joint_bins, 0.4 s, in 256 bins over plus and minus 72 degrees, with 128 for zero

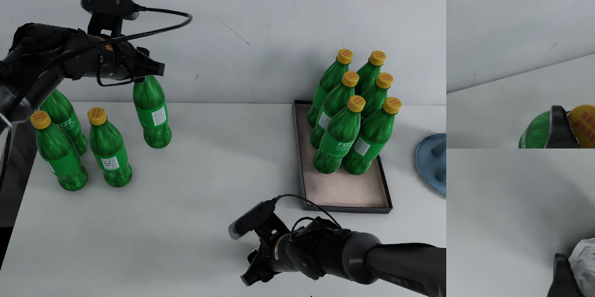R joints 38 94 -32 -1 14 1, 226 -125 21, 24 18 -95, 59 -80 0, 35. L joints -20 108 -101 -6 42 -1, 491 93 257, 63 -32 -71, -35 -93 11, 28. Camera 2 -8 721, 56 -6 -83, -4 -100 5

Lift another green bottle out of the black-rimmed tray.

128 121 127 130 136 125 174 138 119 146 127 120 129 0
